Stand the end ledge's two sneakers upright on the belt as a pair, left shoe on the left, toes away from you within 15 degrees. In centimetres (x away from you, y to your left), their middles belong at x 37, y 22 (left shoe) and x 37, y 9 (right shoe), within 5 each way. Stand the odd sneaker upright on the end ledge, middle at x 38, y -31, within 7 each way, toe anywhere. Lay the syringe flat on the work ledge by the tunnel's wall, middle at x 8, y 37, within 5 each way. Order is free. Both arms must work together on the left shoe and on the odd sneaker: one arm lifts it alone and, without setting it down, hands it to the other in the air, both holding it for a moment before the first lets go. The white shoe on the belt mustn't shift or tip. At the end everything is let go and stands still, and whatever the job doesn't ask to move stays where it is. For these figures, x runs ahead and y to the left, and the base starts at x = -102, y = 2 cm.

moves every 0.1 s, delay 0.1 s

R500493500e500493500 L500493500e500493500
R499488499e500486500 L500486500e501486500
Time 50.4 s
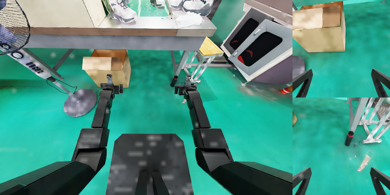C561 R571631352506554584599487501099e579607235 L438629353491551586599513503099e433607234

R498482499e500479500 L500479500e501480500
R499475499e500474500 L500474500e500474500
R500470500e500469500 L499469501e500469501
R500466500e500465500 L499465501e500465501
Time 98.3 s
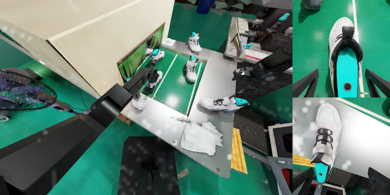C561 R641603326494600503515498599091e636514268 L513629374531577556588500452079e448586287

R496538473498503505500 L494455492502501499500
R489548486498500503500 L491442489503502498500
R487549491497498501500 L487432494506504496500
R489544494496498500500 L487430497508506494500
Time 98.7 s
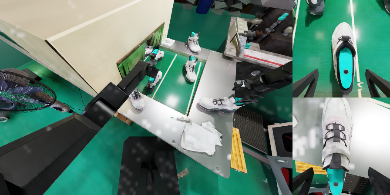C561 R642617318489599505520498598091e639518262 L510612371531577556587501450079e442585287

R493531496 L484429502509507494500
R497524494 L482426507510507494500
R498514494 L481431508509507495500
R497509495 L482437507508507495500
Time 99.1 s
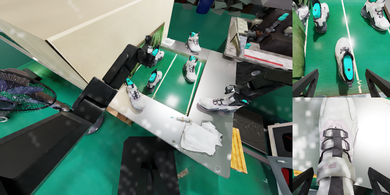C561 R640626318489599504520499598091e637524267 L504586371543568560581500442079e432580288

R496506496 L485454506506504496500
R496506496e500506499 L489468505504502497500
R496506496e500506499 L496487500
R494506497 L498496500
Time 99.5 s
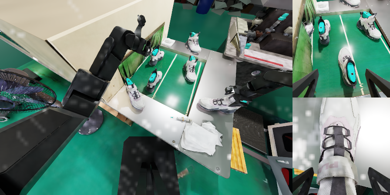C561 R641627317490599502519500598091e637524267 L499570373550561562578500437079e427575291

R496502499
R496501499
R498501498
hold
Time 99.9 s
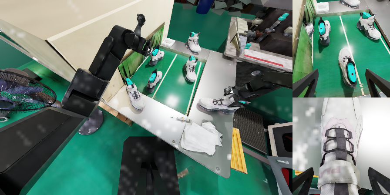C561 R640628316489599502519501598091e637525267 L499569373550560562578500437079e427574291

hold
hold
hold
hold
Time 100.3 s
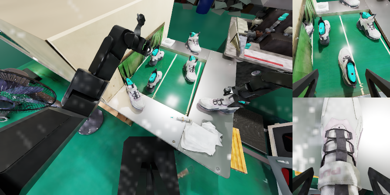C561 R640629316489599502519500598091e637526267 L499569373550560562578500437079e426574291

R500499500500500500460
R500499500500500500460
R500499500500500500460
R500499501501500500467
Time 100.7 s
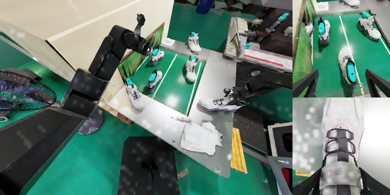C561 R640629316489599501519501598054e637526267 L499569373550561562578500437079e426574291

R500498501501500500473
R500498501501500500473
R500498501501500500473
R497487499
R493476498501501500490
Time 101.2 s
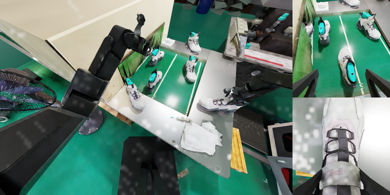C561 R640629316490599501519501598051e637525267 L499569373550561562578500437079e426574291

R478468505501509503490
R469460519503517504490
R463465539507522504490
R458473544507526505490
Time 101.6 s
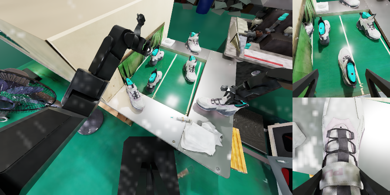C561 R630623316488599499537506593051e638524264 L498569373550561562578500437079e426574291

R455483539504526504490
R451488536503525505490
R442490535504523506490
R440491533504522506490e492515512
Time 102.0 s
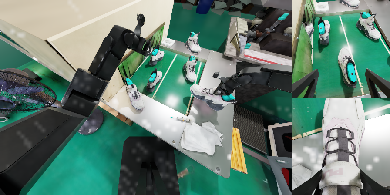C561 R616620330487599509573503568051e637526267 L498569373550561562578500437079e426574291

R440489533505523506490e490517514
R439487535506525507490
R436485535505523505490
R433486536505523504490
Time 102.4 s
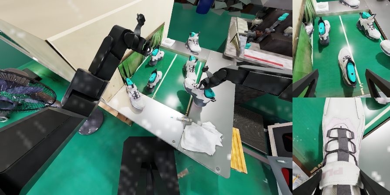C561 R598621341490598517594504533051e631533274 L498569373550561562578500437079e426574291

R427488534503523503490
R425490532501524502490
R424492532499523502490e444528543
R426494534498524501490e434527543
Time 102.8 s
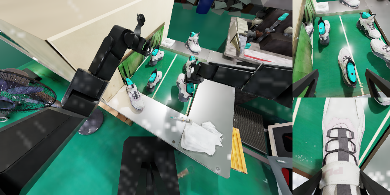C561 R573622351499598518600502494051e616542289 L498569373550561562578500437079e426574291

R439497535498524501490
R451497533497522500490
R469499529498519500490
R479500527499515500490
